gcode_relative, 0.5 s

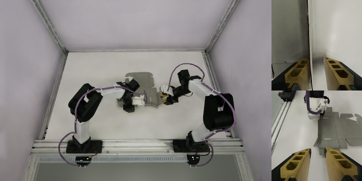R 260 -155 106, -4 70 -71, 100 4 -2, 32. L 244 37 16, -4 -21 -98, -100 -3 5, 29. Camera -157 11 955, 49 0 -87, -1 -100 0

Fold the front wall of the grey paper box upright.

T1 G91 G1 X0.0 Y0.0 Z0.0 A0.0 B0.0 C0.0 S31.9
T2 G91 G1 X0.9 Y1.0 Z32.0 A-1.5 B-2.1 C-0.4 S30.0
